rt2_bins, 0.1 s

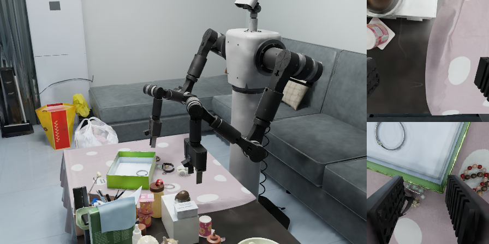R 523 -78 128, 17 9 -98, -9 -99 -11, 34. L 483 432 191, -1 -2 -100, 2 -100 2, 80. Camera 984 1680 916, -32 -88 -34, -94 34 0

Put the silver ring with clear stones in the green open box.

0 118 117 138 126 129 130 149 128 128 128 128 128 128 0
